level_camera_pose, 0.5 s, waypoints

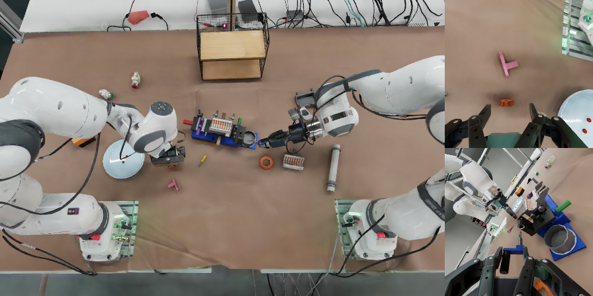R 145 933 345, -93 32 -17, 15 76 63, 40. L -253 1013 290, -13 96 -24, -97 -18 -18, 70. Camera 1055, -2 94 33, 100 2 0
R536733336407532483515576563040 L437753322487596476403482482070

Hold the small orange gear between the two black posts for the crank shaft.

R536733336407532483514576563000 L438760321489596474403483481070
